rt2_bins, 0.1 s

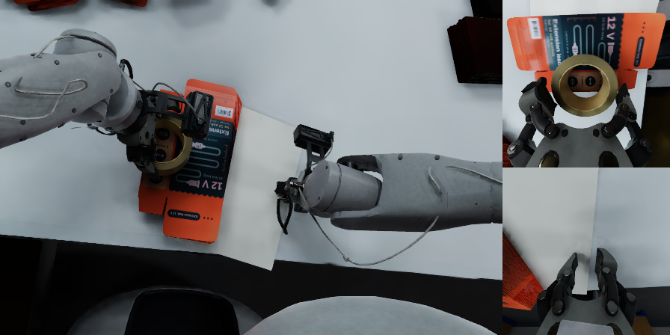R 329 -112 14, 18 -1 -98, -13 -99 -1, 33. L 373 157 87, -1 -52 -85, -100 4 -1, 112. Camera 132 226 874, 26 -27 -93, 7 -95 30

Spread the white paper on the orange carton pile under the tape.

0 128 127 127 127 128 128 255 129 129 123 128 130 129 77
